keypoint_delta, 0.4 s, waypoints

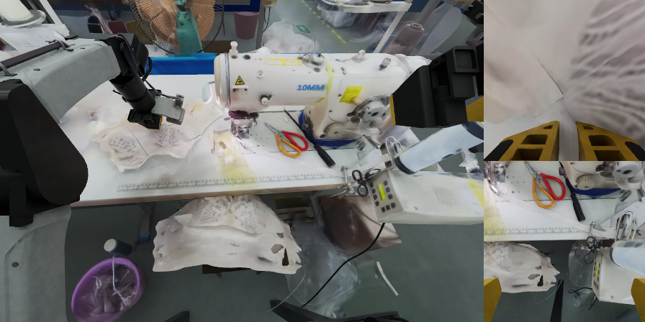R 250 145 177, -4 87 48, 100 0 7, 94. L -238 412 410, 2 97 24, -6 24 -97, 9. Camera 459, 4 83 55, 100 -5 0

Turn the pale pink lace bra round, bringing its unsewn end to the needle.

R500500500 L499495495486500501502505487
